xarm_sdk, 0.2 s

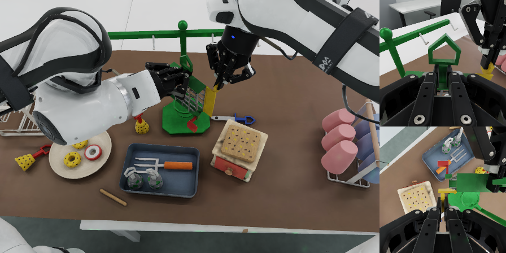R 405 -61 380, -13 24 -96, 65 75 10, 7. L 430 24 394, 71 -62 -34, -66 -75 0, 13. Camera -14 -2 856, 52 2 -85, 3 -100 0
right.set_servo_cartesian([405.0, -61.2, 380.2, 174.1, -14.6, 140.5])
right.set_gripper_position(69)
left.set_servo_cartesian([430.3, 23.8, 393.8, -179.4, -70.1, -41.7])
left.set_gripper_position(127)

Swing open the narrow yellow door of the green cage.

right.set_servo_cartesian([412.0, -61.0, 380.3, 177.2, -13.9, 153.2])
right.set_gripper_position(0)
left.set_servo_cartesian([430.4, 23.9, 393.8, -179.4, -70.1, -41.7])
left.set_gripper_position(5)
